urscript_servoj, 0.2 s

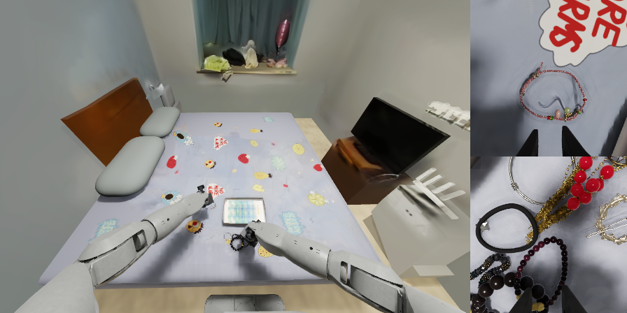R joints -26 -24 75 74 -128 8 -58, 419 -24 60, 8 4 -100, -68 -73 -8, 21. L joints 39 34 -75 -58 109 17 -34, 639 252 104, 38 1 -93, 35 -93 13, 17. Torso joints -242. Base. Camera 155 62 1021, 71 0 -70, 0 -100 0
servoj([-0.4543, -0.4175, 1.3042, 1.2851, -2.2307, 0.1446, -1.0069]) # right
rq_move(196) # right
servoj([0.6794, 0.5861, -1.3018, -1.0058, 1.9035, 0.2997, -0.5971]) # left
rq_move(208) # left
set_torso([-0.242])
set_base([0.000, 0.000, 0.0000])

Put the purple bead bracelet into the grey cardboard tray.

servoj([-0.4389, -0.4119, 1.2791, 1.2839, -2.2139, 0.1395, -1.0110]) # right
servoj([0.6787, 0.5874, -1.3018, -1.0064, 1.9035, 0.2997, -0.5983]) # left
rq_move(205) # left
set_base([0.000, 0.000, -0.0001])
